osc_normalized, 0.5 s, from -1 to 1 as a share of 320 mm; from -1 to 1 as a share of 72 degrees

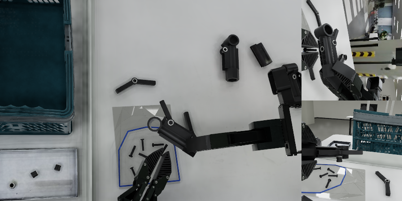R 412 -83 104, -4 93 -36, 11 -35 -93, 30. L 394 -22 84, 84 -52 -18, -53 -85 -1, 7. Camera 295 193 846, 26 -25 -93, -6 -97 24

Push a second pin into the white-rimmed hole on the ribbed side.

[0.000, 0.000, 0.000, 0.000, 0.000, 0.000, 1.00, 0.011, -0.003, 0.022, -0.003, -0.003, 0.000, 1.00]
